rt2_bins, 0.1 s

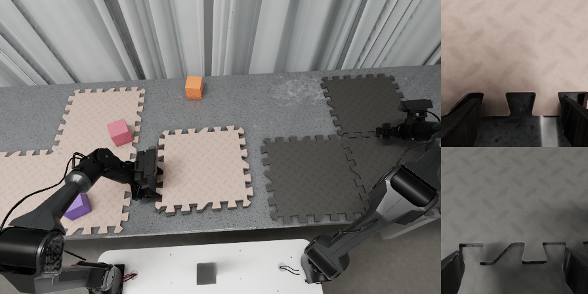R 377 -637 49, 60 -2 -80, -2 -100 1, 87. L 253 159 24, 0 -51 -86, -100 0 0, 73. Camera -104 -34 795, 52 -2 -85, -7 -100 -2

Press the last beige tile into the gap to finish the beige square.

0 128 128 128 128 128 128 31 128 128 134 128 128 128 98
